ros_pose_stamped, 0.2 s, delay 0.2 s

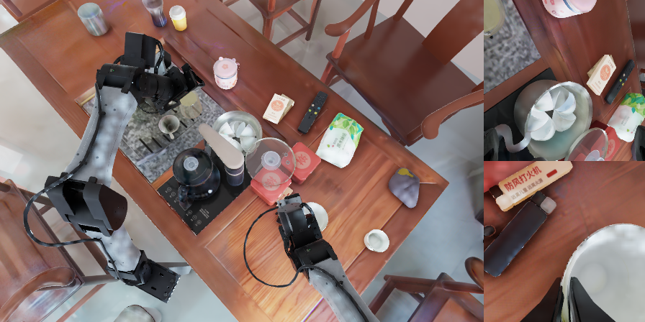R 324 -42 50, 48 6 -88, 62 -73 29, 7. L 481 381 229, 55 -25 -79, 55 -60 58, 93. Camera 150 60 896, 30 14 -94, 43 -90 0
right_pose: {position: {x: 0.3242, y: -0.0424, z: 0.0499}, orientation: {x: 0.898, y: 0.363, z: 0.240, w: 0.065}}
right_gripper: {position: 0.0066}
left_pose: {position: {x: 0.4813, y: 0.3805, z: 0.2290}, orientation: {x: 0.868, y: 0.378, z: 0.213, w: 0.240}}
left_gripper: {position: 0.0928}

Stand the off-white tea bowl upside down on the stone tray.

right_pose: {position: {x: 0.3472, y: -0.0159, z: 0.1406}, orientation: {x: 0.910, y: 0.224, z: 0.332, w: -0.108}}
right_gripper: {position: 0.0000}
left_pose: {position: {x: 0.4438, y: 0.2435, z: 0.2957}, orientation: {x: 0.830, y: 0.386, z: 0.118, w: 0.385}}
left_gripper: {position: 0.0926}
